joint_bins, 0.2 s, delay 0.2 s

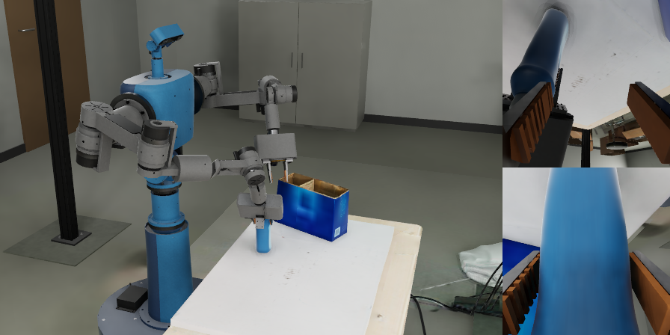R joints -13 70 -68 -63 -60 -66, 405 -85 108, -13 63 -77, -98 -20 0, 48. L joints -7 78 -74 86 -64 -6, 420 31 216, 25 -41 -87, 84 55 -2, 46. Camera 943 -1677 908, -32 88 -34, 94 34 0

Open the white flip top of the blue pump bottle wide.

128 128 128 128 128 128 139 131 127 124 122 134 145 170
